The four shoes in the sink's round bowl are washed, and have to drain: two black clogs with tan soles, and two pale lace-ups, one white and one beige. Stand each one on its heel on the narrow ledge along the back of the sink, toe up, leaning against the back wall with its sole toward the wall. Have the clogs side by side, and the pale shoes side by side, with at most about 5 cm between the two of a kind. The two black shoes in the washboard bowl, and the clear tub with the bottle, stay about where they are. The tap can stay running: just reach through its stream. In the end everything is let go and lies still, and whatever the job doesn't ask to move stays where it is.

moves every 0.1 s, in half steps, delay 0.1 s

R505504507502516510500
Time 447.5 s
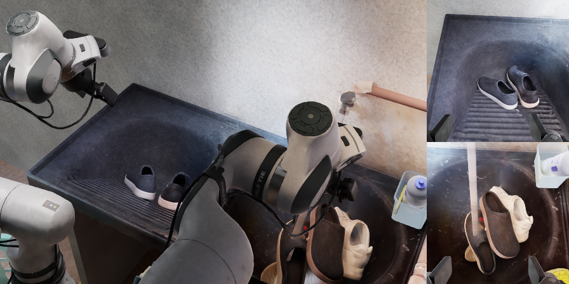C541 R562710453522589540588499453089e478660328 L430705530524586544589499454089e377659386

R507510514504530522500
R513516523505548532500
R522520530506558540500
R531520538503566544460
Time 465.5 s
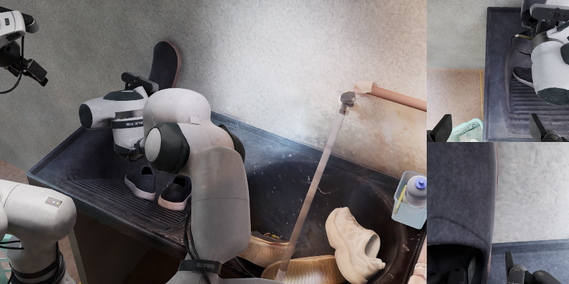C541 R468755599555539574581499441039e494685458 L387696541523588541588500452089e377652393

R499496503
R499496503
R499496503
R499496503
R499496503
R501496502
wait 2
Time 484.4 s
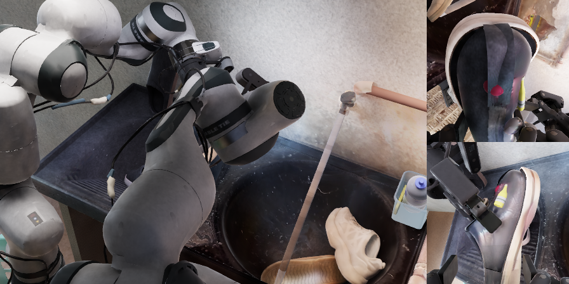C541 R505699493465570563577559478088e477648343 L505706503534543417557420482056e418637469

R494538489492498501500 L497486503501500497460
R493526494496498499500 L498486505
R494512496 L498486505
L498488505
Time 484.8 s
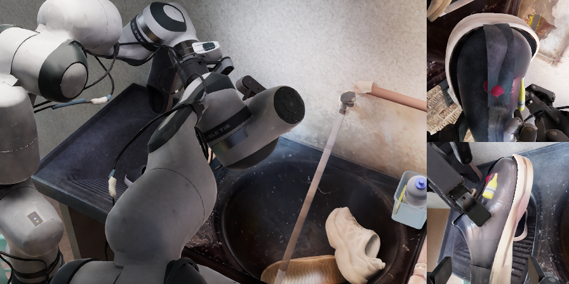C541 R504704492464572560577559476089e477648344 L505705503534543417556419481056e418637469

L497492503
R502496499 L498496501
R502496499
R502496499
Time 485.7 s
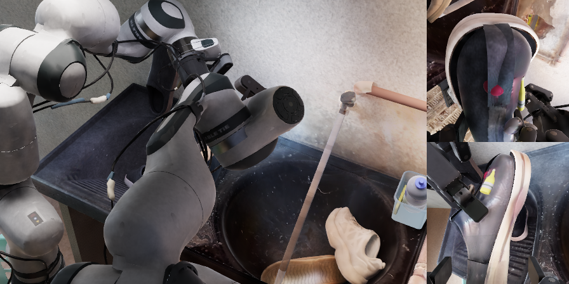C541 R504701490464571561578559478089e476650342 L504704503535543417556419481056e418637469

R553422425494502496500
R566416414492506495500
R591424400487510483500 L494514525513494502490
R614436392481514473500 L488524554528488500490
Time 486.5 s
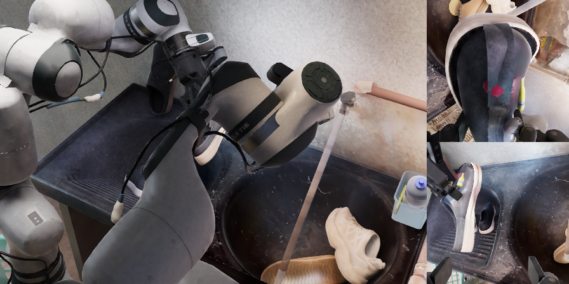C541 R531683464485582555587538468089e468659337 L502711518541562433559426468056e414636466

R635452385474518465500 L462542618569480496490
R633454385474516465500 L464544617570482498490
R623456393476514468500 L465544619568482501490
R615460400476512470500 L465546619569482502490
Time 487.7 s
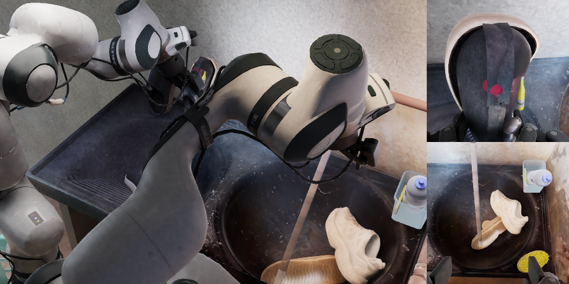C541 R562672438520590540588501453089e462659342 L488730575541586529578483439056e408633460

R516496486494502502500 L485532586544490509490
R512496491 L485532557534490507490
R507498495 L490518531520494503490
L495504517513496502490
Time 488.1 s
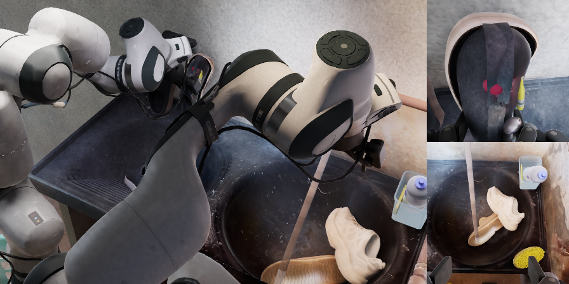C541 R564671436520591537588501452089e463657343 L485736585536582545581498441056e413635464

L502492510508498499490
L503486509508498499490
R496500499 L503488508508498499490
R496500499 L503488508508498499490
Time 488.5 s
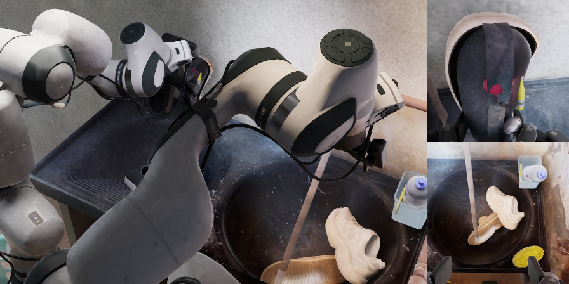C541 R564671436519591537588501452089e463656344 L485736586535581547581499441056e413635464

R496500499 L501492504
R496500499 L501496502
R496500499
hold
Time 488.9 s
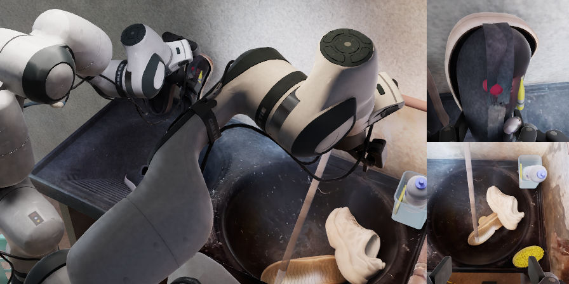C541 R564671436519591537588501452089e463657344 L485735586535580549581500442056e413635464

hold
hold
R499504503
R499504503
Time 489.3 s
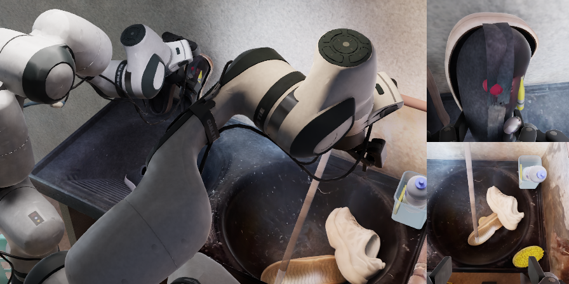C541 R564671436520591537588501452089e463657344 L485735587535580549581501442056e413635464

R499504503
R499504503
R499504503
hold
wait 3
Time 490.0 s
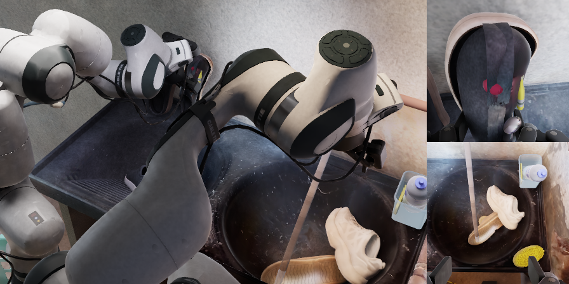C541 R564671436519591537588501452089e463657344 L485735587535580549581501442056e413635464

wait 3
L502502506503502497490
L506506515506502493490
L508508523509504490490
L510516528511504490490
L509518524509504495490
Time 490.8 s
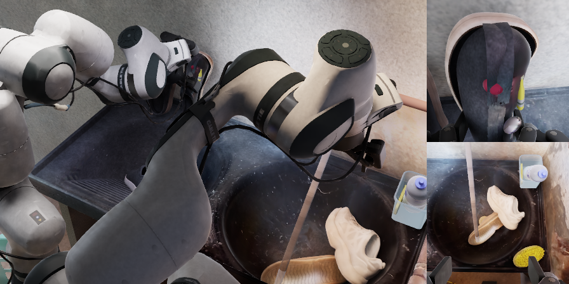C541 R564671436519591537588501452089e463657343 L486734587539576552581498441056e414635465

L509516524506502498490
L511518524
L509522524
L510528522
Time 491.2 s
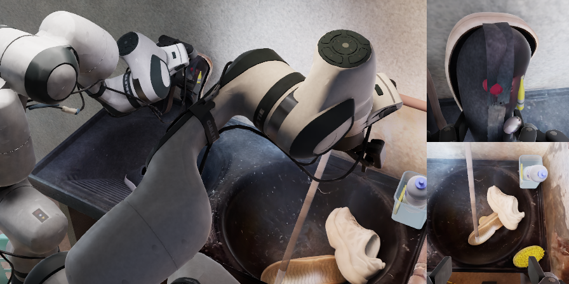C541 R564671436519591537588501452089e463657343 L485736588540575553581498441056e415636466

L510534522
L510532522
L510530522
L510528522
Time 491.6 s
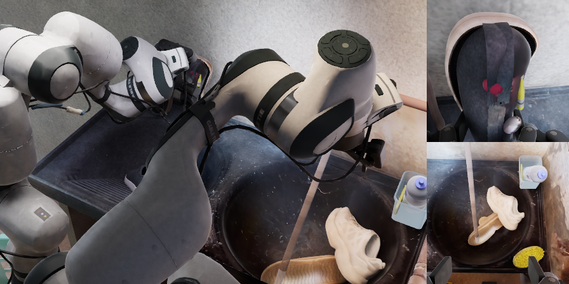C541 R564671436520591537588501452089e463657343 L485740588540575553581498441056e416636467

L510524522
L509524520
L507526519
L507526519501502502514
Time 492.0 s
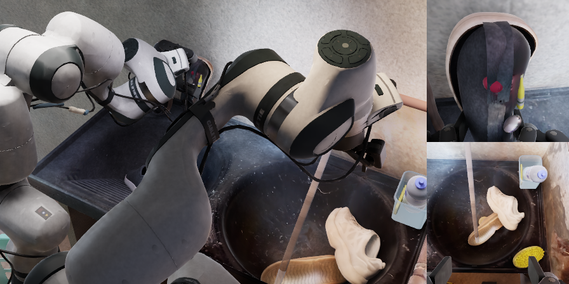C541 R564671436520591537588501452089e463657343 L486740588541574553581498441056e417637469

L506526517501502502510
L506526515499502503520
L503524509499502503513
L499520503499500503507
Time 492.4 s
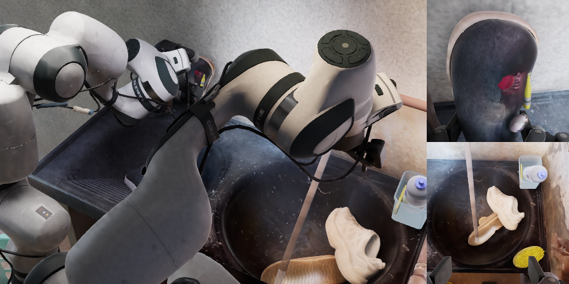C541 R564671436520591537588501452089e463657343 L487741590541574554580499440076e418638470

L497514499
hold
L500490500
L502486499
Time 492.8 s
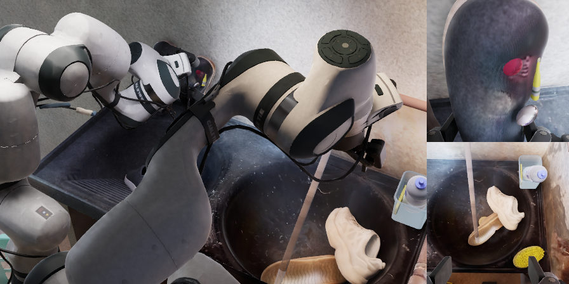C541 R564671436520591537588501452089e463657343 L487745590540575553580500440076e420639472

L502486499
L502486499
L501488497
L501488496499500498514
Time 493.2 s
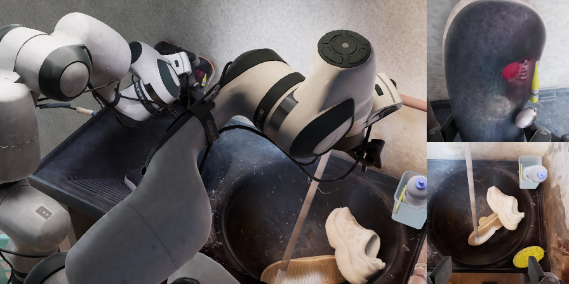C541 R564671436520591537588501452089e463657343 L487744591540574554580500440076e419639472

L500486494499500498514
L498490494497500499511
L499494492
L501500491
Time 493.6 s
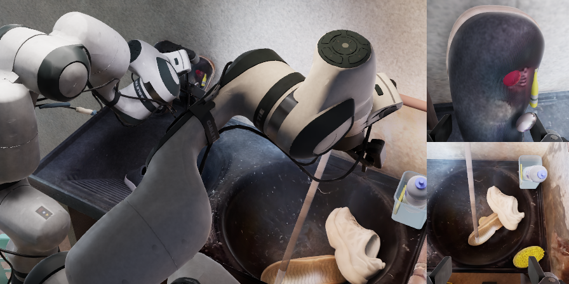C541 R564671436520591537588501452089e463657343 L486741592540574555581500441089e419638471

L502504489
L502504489
L502504489
L500506489
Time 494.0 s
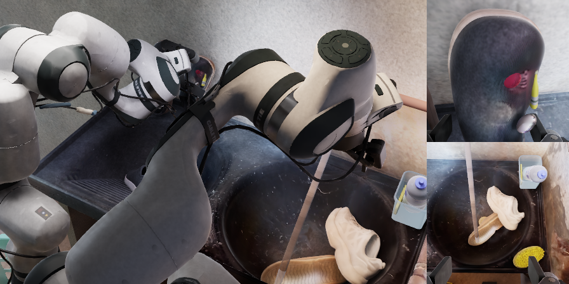C541 R564671436520591537588501452089e463657343 L487741592540574554581500441089e419638471

L498506490
L497504491
L497502491
L497502492
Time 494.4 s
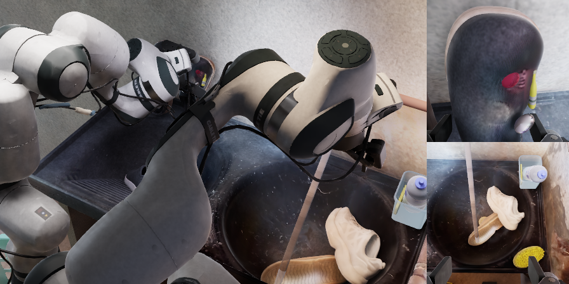C541 R564671436520591537588501452089e463657343 L487742591540575553580499441089e419638471

L498500494
hold
hold
hold
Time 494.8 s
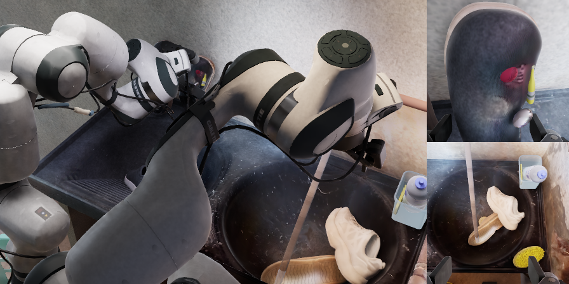C541 R564671436520591537588501452089e463657343 L487742590540575553580499441089e419638470

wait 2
L492484490
L484468478
L468444460
L459426445
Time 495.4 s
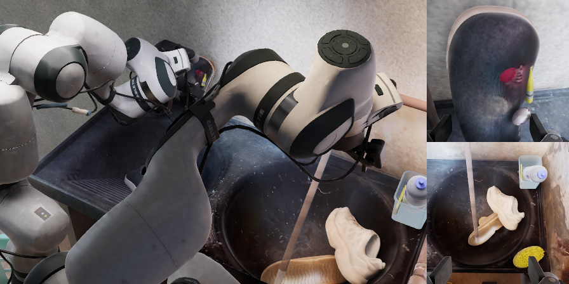C541 R564671436520591537588501452089e463657343 L486739589540575553580499440089e416636467

L483418425492498490500
L510416411482494481500
L567440405469490469500
L612466406461488459500
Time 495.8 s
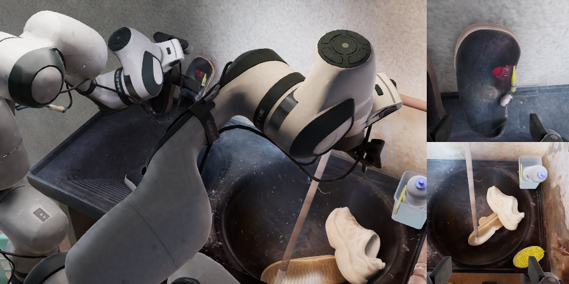C541 R564671436520591537588501452089e463657343 L486728579544575549581489443089e410633458

L643498409456486456500
L660522414454484457500
L665538420454484462500
L664548429455484463500
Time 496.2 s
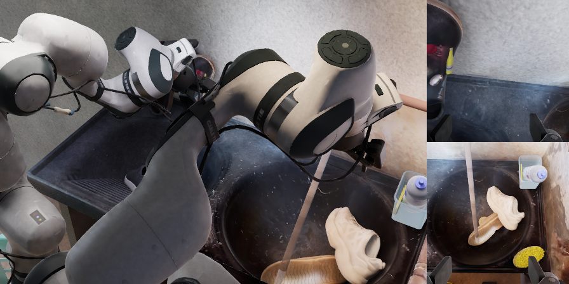C541 R564671436520591537588501452089e463657343 L505729561557574534579460454089e410632455

L661562434456486467500
L658570436457486469500
L655578435458488473500
L651584436461488476500
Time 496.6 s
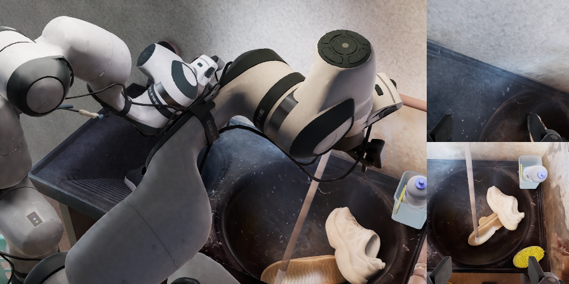C541 R564671436520591537588501452089e463657343 L526738546567572520574439471089e418635459

L647590436464490477500
L645596436465490479500
L642602435467492480500
L642606433468492482500
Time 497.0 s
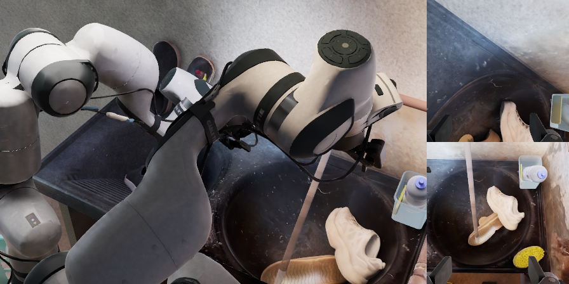C541 R564671436520591537588501452089e463657343 L544750531573568509568428488089e429640465

L639610432469492484500
L637614433469492486500
L632616435472492487500
L628618436472492487500
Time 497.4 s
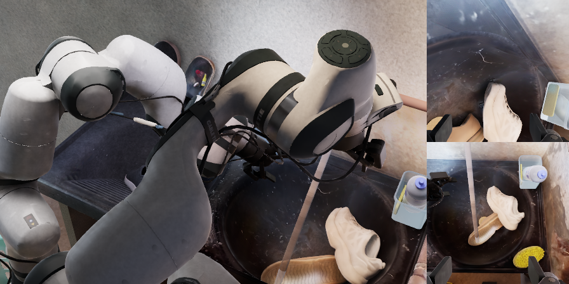C541 R564671436520591537588501452089e463657343 L561764517577564498564423504089e441648470

L617612442476492487500
L609606449479492489500
L596592460482492492500
L585582469485492493500
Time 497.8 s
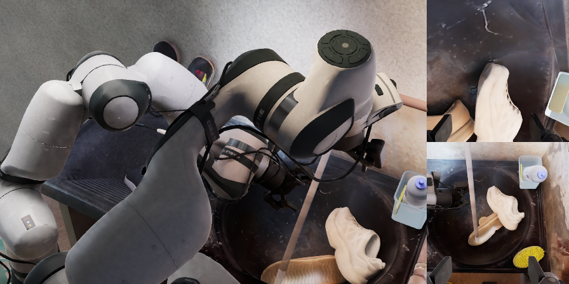C541 R564671436520591537588501452089e463657343 L574778504580560491560422515089e452658474

L562558488492494495500
L544538503496494495500
L529524515501494496500
L521514518501492497500
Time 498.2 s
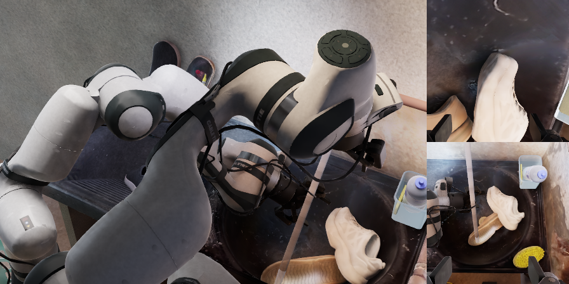C541 R564671436520591537588501452089e463657343 L580784501581558488559422519089e457665476

L516512515501494497500
L514514514501494497500
L510518511
L505516509
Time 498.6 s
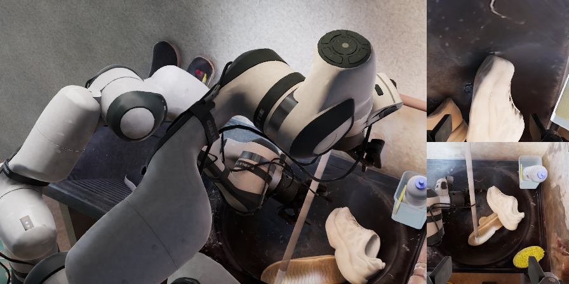C541 R564671436520591537588501452089e463657343 L582784502582557490558421520089e458666476

L503512508
L499504504
L499498503
L498494501
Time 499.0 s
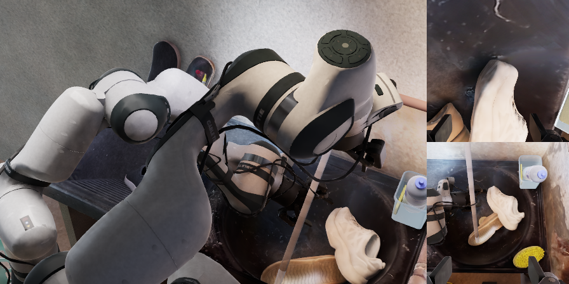C541 R564671436520591537588501452089e463657343 L582786503582557491557421520089e459668477

L498494501
L496496499
L496498499
L495498498
L497498497
L497498497
L497498497
L497498497
L497498497
L497498497
L497498497
L497498497
L495498498
L519516495
L543534490499500504500
L548538491
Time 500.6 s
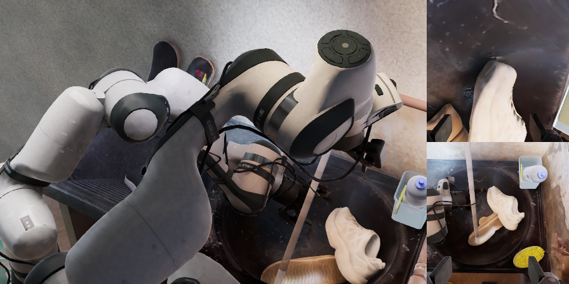C541 R564671436520591537588501452089e463657343 L583785503582557491558421520089e459669477

L570554493
L584566497
L572560504
L567558508
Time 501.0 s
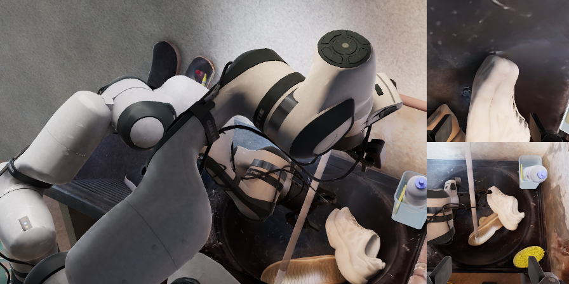C541 R564671436520591537588501452089e463657343 L590790500581558490559421519089e463674476

L562554511
L552542513
L539532513
L528524513
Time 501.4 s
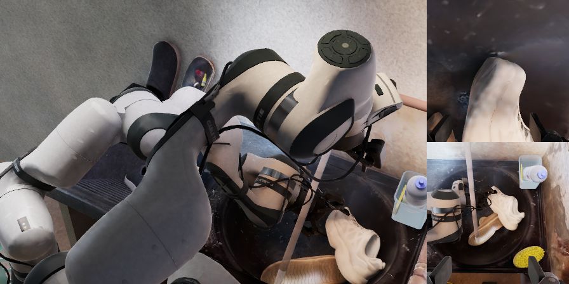C541 R564671436520591537588501452089e463657343 L595794500581558490559421520089e467680476

L522520513
L519518512
L519518510
L515516507500498500460
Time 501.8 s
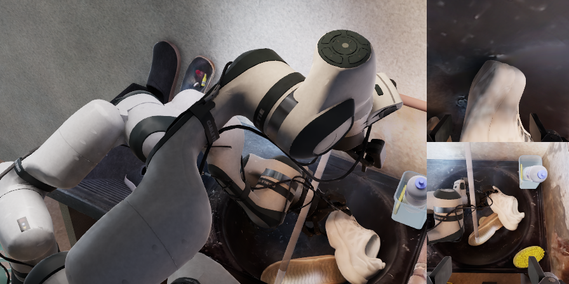C541 R564671436520591537588501452089e463657343 L596795501581558491559422520089e468683476

L512514504500498500460
L508508504500498500460
L503500503500498500460
L497504499500500500460
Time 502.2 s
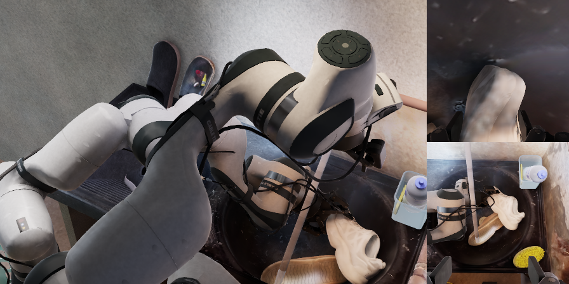C541 R564671436520591537588501452089e463657343 L598796501581559492559422520066e469685476

L497504499499500498460
L497502499499500498460
L499502498499500498460
L497502499
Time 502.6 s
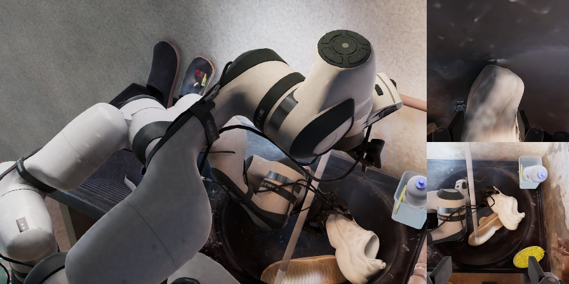C541 R564671436520591537588501452089e463657343 L598796501581559492559422520066e469684475

L499502498
L499502498
L499502498
L487488498
L476474498
L464460496
L454444496
L438422493
L426402489
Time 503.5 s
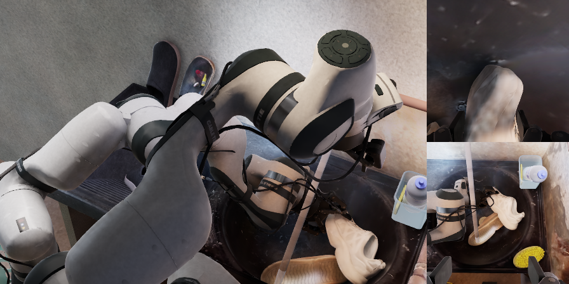C541 R564671436520591537588501452089e463657343 L596795502580559492560422520064e467681475

L408376487
L394356484
L410376480498504494490
L401372474498504494490
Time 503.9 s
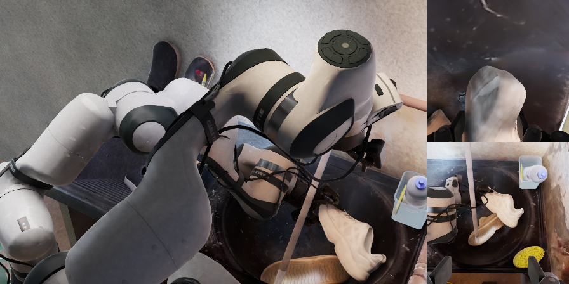C541 R564671436520591537588501452089e463657343 L587783503580560494560423520063e461670474

L395370470496504495490
L386362467495504493490
L405386469493504494490
L401380468495504493490
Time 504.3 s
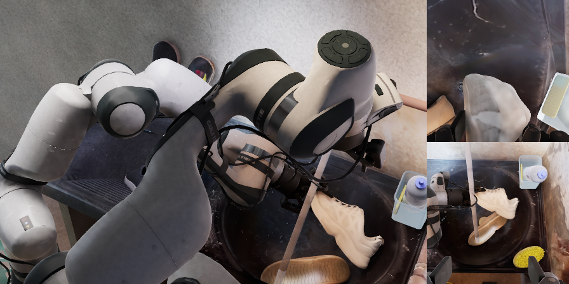C541 R564671436520591537588501452089e463657343 L578770503580560495560423520062e452657472

L396378466496506495490
L386368463496506495490
L404392465495506493490
L424420466495506493490
